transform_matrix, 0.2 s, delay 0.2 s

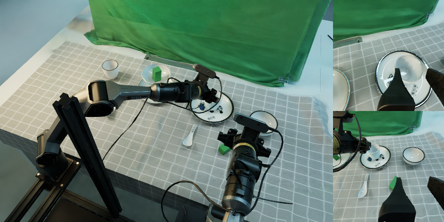R 232 -284 218, 81 4 -58, 1 -100 -6, 48. L 445 -120 138, 75 -24 -62, -31 -95 0, 48. Camera -255 -230 875, 58 23 -78, 38 -92 0
right matrix: 0.580 0.012 0.815 0.232 -0.040 -0.998 0.043 -0.284 0.814 -0.057 -0.578 0.218; gripper: 0.048
left matrix: 0.590 -0.308 0.747 0.445 -0.187 -0.952 -0.244 -0.120 0.786 0.004 -0.619 0.138; gripper: 0.048

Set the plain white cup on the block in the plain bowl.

right matrix: 0.579 0.011 0.815 0.232 -0.041 -0.998 0.042 -0.285 0.814 -0.058 -0.578 0.218; gripper: 0.049
left matrix: 0.619 -0.275 0.736 0.442 -0.172 -0.961 -0.215 -0.130 0.766 0.007 -0.643 0.134
